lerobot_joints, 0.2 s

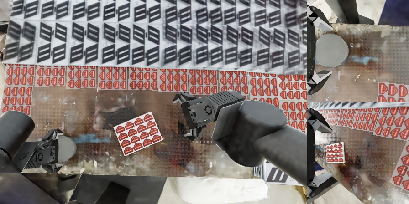R joints -104 -44 132 -113 152 -9 -46, 346 -126 138, -23 27 -93, -76 -65 -1, 106. L joints -29 69 -83 -143 -98 -72 -46, 82 239 33, 0 0 -100, 91 42 0, 106. Camera 279 -51 756, 14 4 -99, 37 -93 1
{"right_j1.pos": -103.5, "right_j2.pos": -44.0, "right_j3.pos": 132.3, "right_j4.pos": -113.5, "right_j5.pos": 152.1, "right_j6.pos": -9.1, "right_j7.pos": -46.4, "right_grip.pos": 99, "left_j1.pos": -29.0, "left_j2.pos": 68.5, "left_j3.pos": -82.9, "left_j4.pos": -142.6, "left_j5.pos": -97.8, "left_j6.pos": -71.9, "left_j7.pos": -45.9, "left_grip.pos": 99}

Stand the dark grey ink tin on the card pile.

{"right_j1.pos": -103.5, "right_j2.pos": -44.0, "right_j3.pos": 132.3, "right_j4.pos": -113.5, "right_j5.pos": 152.1, "right_j6.pos": -9.1, "right_j7.pos": -46.4, "right_grip.pos": 100, "left_j1.pos": -28.7, "left_j2.pos": 68.0, "left_j3.pos": -83.3, "left_j4.pos": -141.6, "left_j5.pos": -99.0, "left_j6.pos": -71.8, "left_j7.pos": -45.1, "left_grip.pos": 100}
